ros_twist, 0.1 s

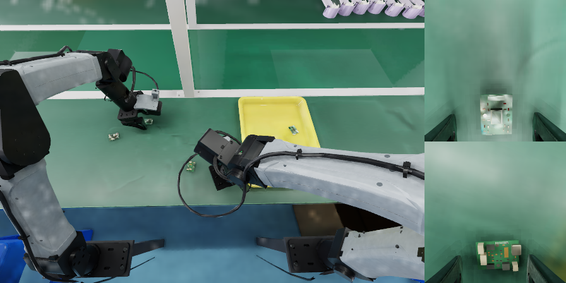R 212 -52 21, 21 7 -98, 35 -94 0, 50. L 417 224 14, 0 -23 -97, -100 2 0, 61. Camera 57 -5 552, 45 -1 -89, -2 -100 1

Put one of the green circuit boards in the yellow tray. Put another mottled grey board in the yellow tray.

right_twist: {linear: {x: 0.000, y: 0.000, z: 0.000}, angular: {x: 0.00, y: 0.00, z: 0.00}}
right_gripper: {position: 0.050}
left_twist: {linear: {x: 0.000, y: 0.000, z: 0.000}, angular: {x: 0.00, y: 0.00, z: 0.00}}
left_gripper: {position: 0.061}
